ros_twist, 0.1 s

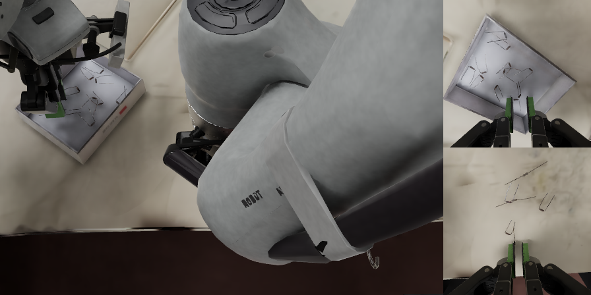R 227 -3 26, 0 0 -100, -4 -100 0, 12. L 322 225 34, -14 3 -99, -99 -3 14, 21. Camera -14 2 689, 38 1 -93, -1 -100 -2

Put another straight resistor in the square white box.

right_twist: {linear: {x: 0.000, y: -0.002, z: -0.004}, angular: {x: 0.00, y: 0.00, z: 0.00}}
right_gripper: {position: 0.012}
left_twist: {linear: {x: 0.000, y: 0.000, z: 0.000}, angular: {x: 0.00, y: 0.00, z: 0.00}}
left_gripper: {position: 0.022}
